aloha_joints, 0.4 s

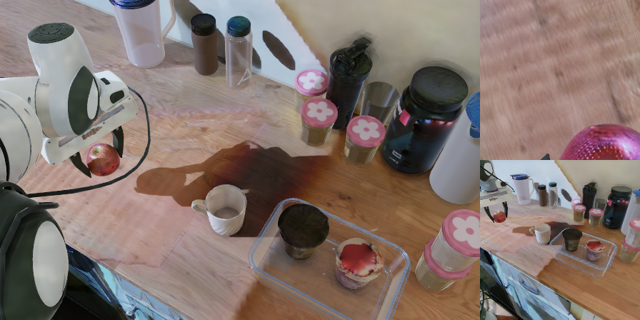R joints -15 -6 50 -132 4 129 7, 411 295 90, 0 1 -100, 95 -32 0, 68. Camera 41 -239 882, 52 28 -81, 48 -88 0
[-0.265, -0.098, 0.880, -2.299, 0.066, 2.253, 0.125, 0.85]

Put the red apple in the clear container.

[-0.266, -0.137, 0.857, -2.320, 0.106, 2.242, 0.105, 0.78]
